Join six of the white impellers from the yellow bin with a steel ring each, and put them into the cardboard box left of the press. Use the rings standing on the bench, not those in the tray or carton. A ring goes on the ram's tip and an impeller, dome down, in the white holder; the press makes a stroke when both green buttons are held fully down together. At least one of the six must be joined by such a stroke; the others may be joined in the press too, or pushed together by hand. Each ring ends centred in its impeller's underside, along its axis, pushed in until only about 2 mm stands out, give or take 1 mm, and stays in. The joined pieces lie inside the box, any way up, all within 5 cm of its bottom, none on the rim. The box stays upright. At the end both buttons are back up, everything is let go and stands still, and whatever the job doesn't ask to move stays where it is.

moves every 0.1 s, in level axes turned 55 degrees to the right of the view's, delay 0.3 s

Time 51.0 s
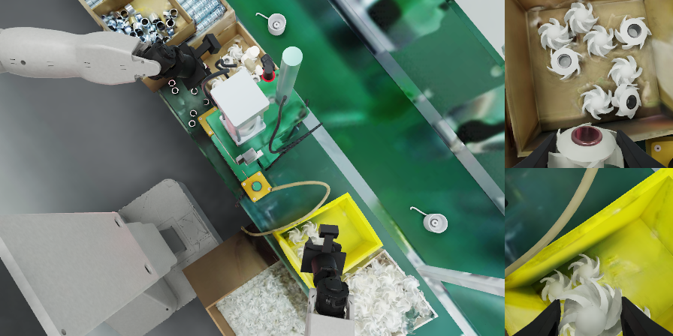C562 R577656332462587531564500577044e667571241 L438655337503589546600500495044e374603224

hold
hold
hold
L505504513501498500490
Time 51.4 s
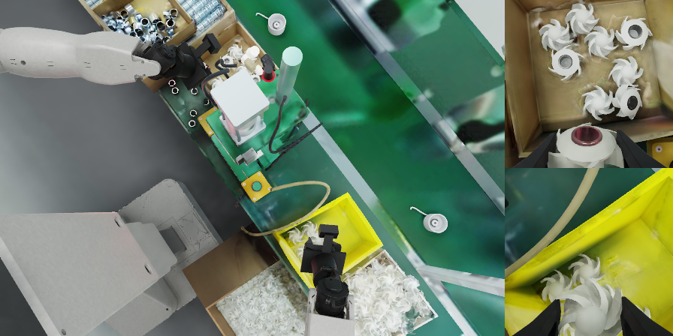C562 R577656332462587531564500577044e667571241 L438655337502588547600500495044e375604225

L509507526501496500490
L516511546502494499490e526522539
L520511559502493499490e531520549
L519512572503491500490e539521559
L519513585504489500490e549522566
L521519579504490500490e549519561
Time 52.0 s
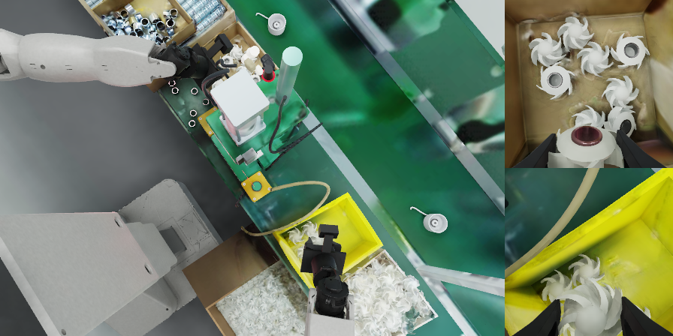C562 R577656332462587531564500577044e667571241 L442660345501588547600499499044e381610232

L523528568503492499490e546516553
L517538542502496499490e533511534
L509539519
L501529502
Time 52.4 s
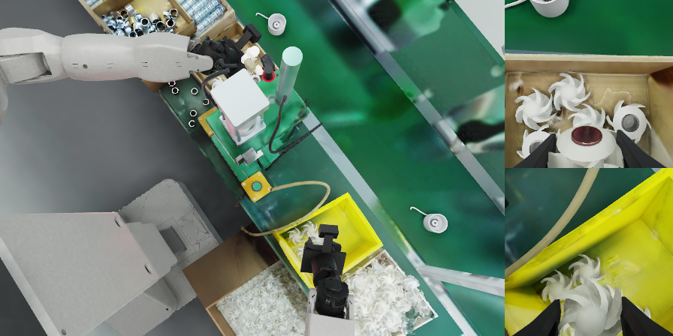C562 R577656332462587531564500577044e667571241 L445666368495587550599500510044e391615247

L494521500
L497511501
L500506501
L499503501500499500514e498496504
